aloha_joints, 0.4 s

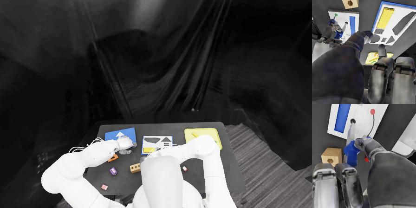R joints 98 -8 -29 100 -108 26 -8, 326 82 106, 18 -27 -95, -39 -90 18, 18, tips -42 -83 196, -42 -109 196, -22 -77 99, -3 -78 93, 16 -85 82. L joints 145 -36 -87 107 -82 -34 16, 436 196 219, 18 -17 -97, 74 -62 24, 22, tips -48 76 196, -47 105 194, -28 75 100, -8 77 94, 9 86 86. Camera -46 25 1231, 66 -2 -75, -7 -100 -3
[2.536, -0.631, -1.524, 1.869, -1.430, -0.599, 0.284, 0.23, -0.048, 0.076, 0.196, -0.047, 0.105, 0.194, -0.028, 0.075, 0.100, -0.008, 0.077, 0.094, 0.009, 0.086, 0.086, 1.717, -0.142, -0.503, 1.750, -1.878, 0.447, -0.146, 0.19, -0.042, -0.083, 0.196, -0.042, -0.109, 0.196, -0.022, -0.077, 0.099, -0.003, -0.078, 0.093, 0.016, -0.085, 0.082]

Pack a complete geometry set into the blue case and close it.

[2.536, -0.631, -1.524, 1.869, -1.430, -0.599, 0.284, 0.26, -0.048, 0.076, 0.196, -0.047, 0.105, 0.194, -0.028, 0.075, 0.100, -0.008, 0.077, 0.094, 0.009, 0.086, 0.086, 1.767, -0.215, -0.577, 1.822, -2.067, 0.263, -0.018, 0.00, -0.043, -0.083, 0.196, -0.042, -0.109, 0.196, -0.022, -0.077, 0.099, -0.003, -0.078, 0.093, 0.016, -0.085, 0.082]
